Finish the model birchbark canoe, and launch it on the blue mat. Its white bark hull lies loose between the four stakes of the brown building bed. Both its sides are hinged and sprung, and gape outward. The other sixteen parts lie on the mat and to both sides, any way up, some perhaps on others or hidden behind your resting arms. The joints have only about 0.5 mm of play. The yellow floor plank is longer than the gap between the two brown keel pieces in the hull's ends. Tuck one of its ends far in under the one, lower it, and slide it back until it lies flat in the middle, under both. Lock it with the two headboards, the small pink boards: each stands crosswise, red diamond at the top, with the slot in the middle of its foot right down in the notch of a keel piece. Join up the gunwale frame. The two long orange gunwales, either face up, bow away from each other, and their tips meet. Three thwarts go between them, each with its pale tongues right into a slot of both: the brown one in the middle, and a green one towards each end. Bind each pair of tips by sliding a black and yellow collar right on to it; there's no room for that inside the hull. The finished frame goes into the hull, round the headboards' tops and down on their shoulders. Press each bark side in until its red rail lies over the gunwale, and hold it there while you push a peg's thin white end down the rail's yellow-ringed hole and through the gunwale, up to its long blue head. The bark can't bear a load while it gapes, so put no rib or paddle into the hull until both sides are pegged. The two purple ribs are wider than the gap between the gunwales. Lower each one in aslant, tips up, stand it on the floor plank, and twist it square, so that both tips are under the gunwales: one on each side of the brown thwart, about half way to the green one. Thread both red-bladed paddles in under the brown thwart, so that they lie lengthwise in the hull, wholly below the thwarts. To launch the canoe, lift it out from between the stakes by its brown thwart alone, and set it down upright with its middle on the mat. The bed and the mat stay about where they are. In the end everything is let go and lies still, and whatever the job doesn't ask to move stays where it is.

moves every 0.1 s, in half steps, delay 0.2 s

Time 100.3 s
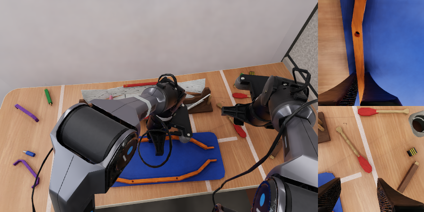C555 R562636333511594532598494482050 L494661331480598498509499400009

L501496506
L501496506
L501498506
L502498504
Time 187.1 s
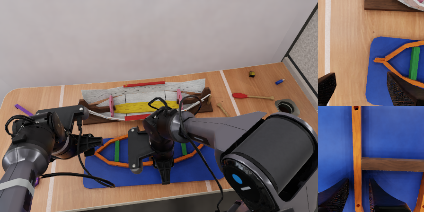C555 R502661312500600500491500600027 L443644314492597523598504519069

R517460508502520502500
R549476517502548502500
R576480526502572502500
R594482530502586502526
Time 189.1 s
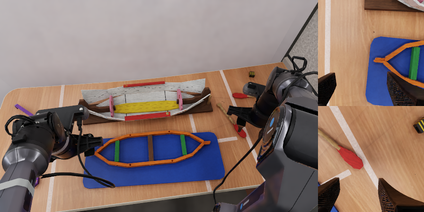C555 R570651333502600500591499458053 L443644314492597523598504519069

R599500532502594504500
R588504527502584502500
R576508524502572502500
R545504515502546502500
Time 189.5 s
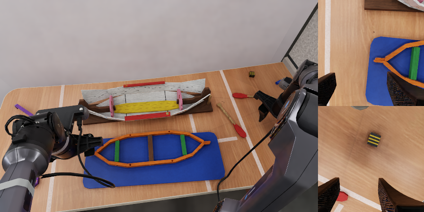C555 R587651338501600500557499418053 L443644314492597523598504519069

R519500508502524502500
R504496504502508502500
R500496504
R502496504
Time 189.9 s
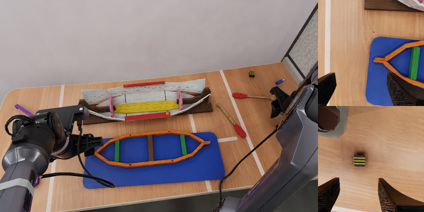C555 R594653340501600499535499406053 L443644314492597523598504519069

R502496504
R502498504
hold
hold
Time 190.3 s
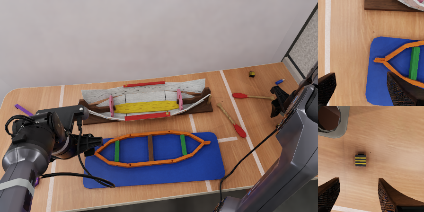C555 R594652340500600500535500406053 L443644314492597523598504519069

hold
hold
R516516506500500500481
R531532511500498500481
R531542511500498500490
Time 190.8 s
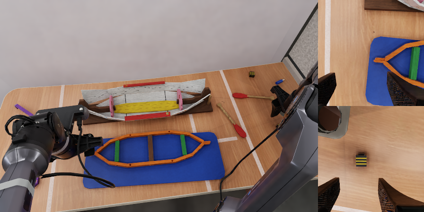C555 R594653341500600500534500406048 L443644314492597523598504519069

R525542509
R517534508
R511528509
R507518509
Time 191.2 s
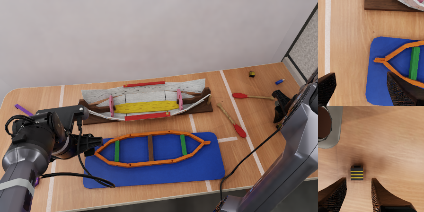C555 R598659341498600498534499406034 L443644314492597523598504519069

R505512507
R502508504
R502506502
R500504502
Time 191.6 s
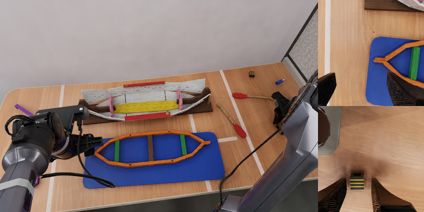C555 R599662342499600499534499406034 L443644314492597523598504519069

R500504502
R500504502
hold
R498502500500500498473
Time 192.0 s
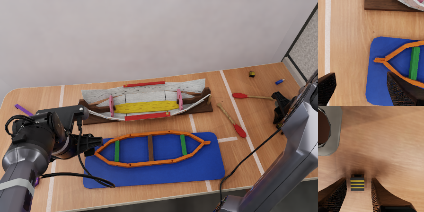C555 R599662342499600499534500406034 L443644314492597523598504519069

R500502500500500500473
R500500500500500500487
R500500500500500500490
R500500500500500500490
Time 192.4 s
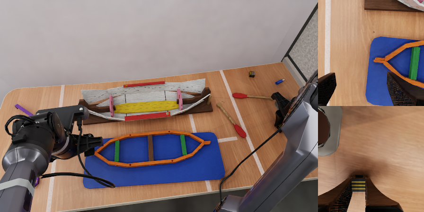C555 R599662342499600499535500406017 L443644314492597523598504519069

R500500500500500500490
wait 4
R498486500500498500490
R494470499500496500490
R482470496498476498490
R472468495500460498490
R457474492500436496490
R447480487498422496490
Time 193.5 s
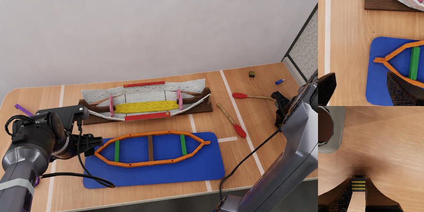C555 R598660342500600500540500408017 L443644314492597523598504519069

R443484486498414496490
R445484488498410496490
R449484489501410494490
R449486487501410494490
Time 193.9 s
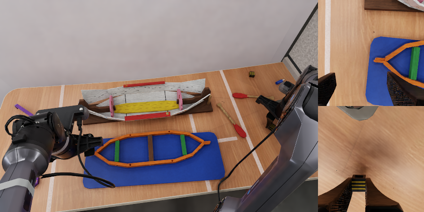C555 R589658339499600499574500432017 L443644314492597523598504519069

R449488487503410494490
R449488489501410494490
R449488489501410494490
R449490489500410496490
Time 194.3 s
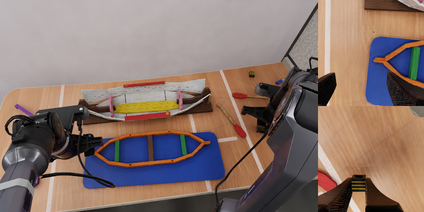C555 R579657337499600499597501476018 L443644314492597523598504519069

R449490489502410496490
R447492489502412496490
R447492489502412496490
R447492489500412496490
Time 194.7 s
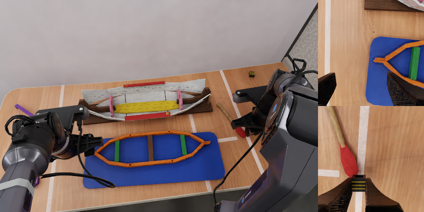C555 R570657334500600499597501526018 L443644314492597523598504519069

R447492489500410496490
R447494489500410498490
R447496489500410498490
R447496489502412496490
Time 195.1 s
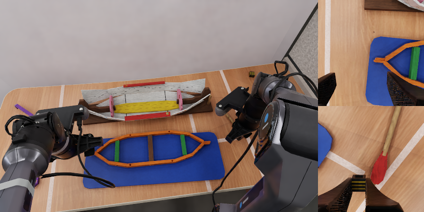C555 R560656332499600499573501569018 L443644314492597523598504519069

R445496488502412496490
R445498488500410498490
R449502489500416498490
R455506489500422498490
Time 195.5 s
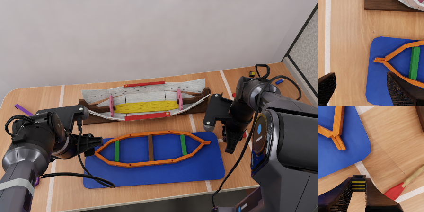C555 R551657329499600499531501595018 L443644314492597523598504519069

R472514495502450498490
R488520499502474498490
R498514502502490498490
R500508500
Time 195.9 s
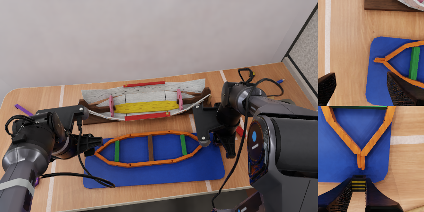C555 R544658328499600499494501600018 L443644314492597523598504519069

R500504498
R500504498
R502504498
R502504496
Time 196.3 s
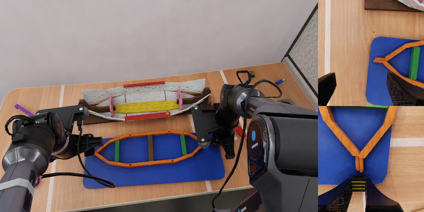C555 R544660328499600500492500600018 L443644314492597523598504519069

R500502498
hold
hold
hold
hold
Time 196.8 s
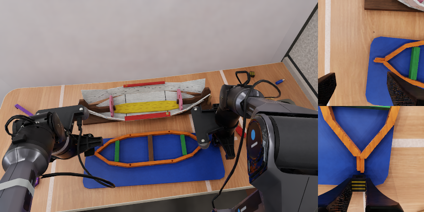C555 R544660328500600500491500600018 L443644314492597523598504519069

R498502502
R498506504
R498504504
hold
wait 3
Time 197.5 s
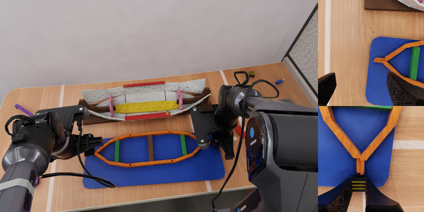C555 R544661328500600499490501599018 L443644314492597523598504519069

hold
R500500504
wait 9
R500502500
R498504500
R492502499
R488502499
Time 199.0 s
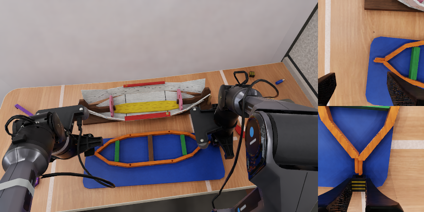C555 R543661328500600499490501600018 L443644314492597523598504519069

R486502497
R484500496
R490500495
R494500495
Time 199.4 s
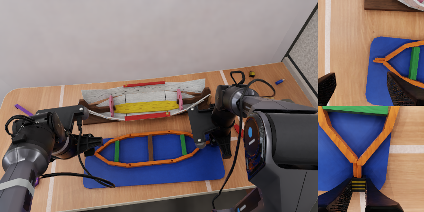C555 R542661329500600500490500600018 L443644314492597523598504519069

R498502496
R498502496
R499500494
R501500494
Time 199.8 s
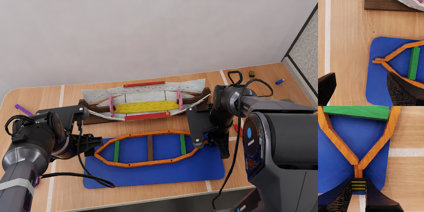C555 R541661329500600500490500600018 L443644314492597523598504519069

R500500496
R500500496
R500500496
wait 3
R494500497
R488500497
R486500497
R484500498
R484500498
R486500499
R484500498
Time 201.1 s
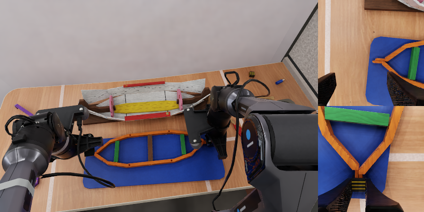C555 R539661328500600500490500600018 L443644314492597523598504519069

R482500498
R486500497
R490500497
R494500497
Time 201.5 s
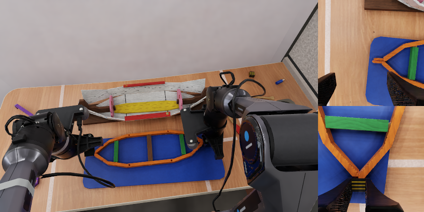C555 R537661328500600500490500600018 L443644314492597523598504519069

hold
hold
hold
hold
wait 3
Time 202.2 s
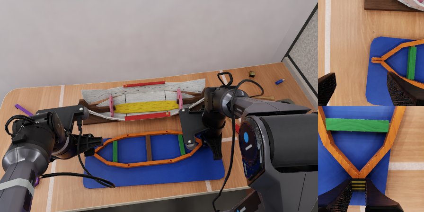C555 R536661328500600500490500600018 L443644314492597523598504519069

R500500502500502500515
R500500502500502500515
R500500502500500500510
hold
hold
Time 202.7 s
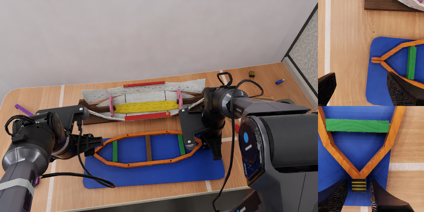C555 R536661328500600499491501600031 L443644314492597523598504519069

hold
R502482502500502500500 L500502500498506500500
R504462502 L500502502498512502500
R509460507502508502500 L498504502496524504500
R513464513504512502500 L498506504493532505500
R534468542512534505522 L497508506489540507500
R553466568519554510522 L499508508489544507500
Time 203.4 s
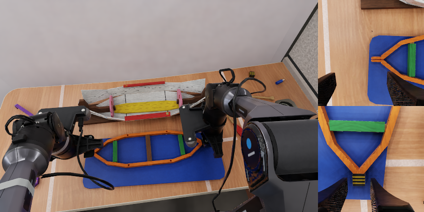C555 R536657328500600500492500600031 L443644314492597523599506510069

R571468590523572514511 L499508508489550509500
R578476600524580517500 L497508506487554509500
R580484603524582519500 L499508506487558509500
R580488605526582519500 L499510506487560509500
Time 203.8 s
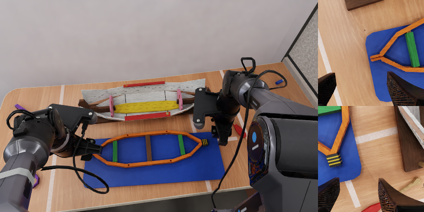C555 R545653339497599510521491597053 L443645315494598520598510485069

R582490607528582519500 L499510506487560509500
R584490607528582521500 L499510506485562507500
R586492607530582523500 L499510506485562507500
R586492607530582523500 L499510506485564507500
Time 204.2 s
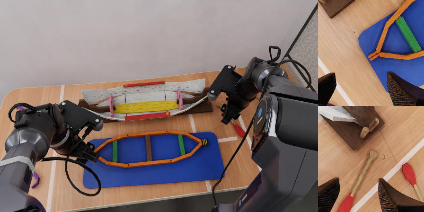C555 R558651355496597525563483576053 L442646316495599516588512453069

R586494609530582525500 L500510504485562505500
R588494609532582525500 L500510504485562505500
R591496610533582527500 L500510504486562503500
R593496610535582528500 L500510504486560503500
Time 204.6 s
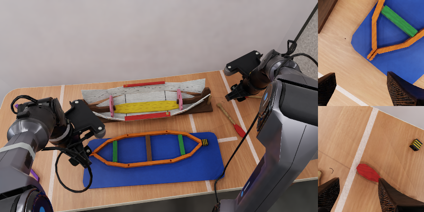C555 R571652372499592540591484537053 L442648318497599512566511426069

R583500597532570525500 L502510504488558503500
R570504581528560523500 L502510502488556501500
R545502549519536514500 L500510502488550501460
R525498527511520507500 L500508500488546501460
